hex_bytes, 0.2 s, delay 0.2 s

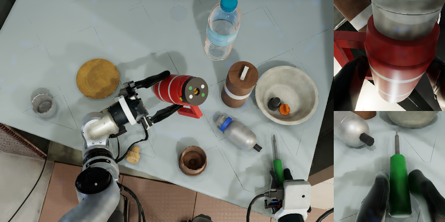R 240 917 145, -4 39 92, 100 -1 5, 18. L 9 821 301, 89 -9 44, -41 -59 70, 59. Camera 937, 0 95 30, 100 0 0

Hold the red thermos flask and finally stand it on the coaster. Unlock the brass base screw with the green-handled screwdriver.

8007F7802800800800EDF800800800800800800587
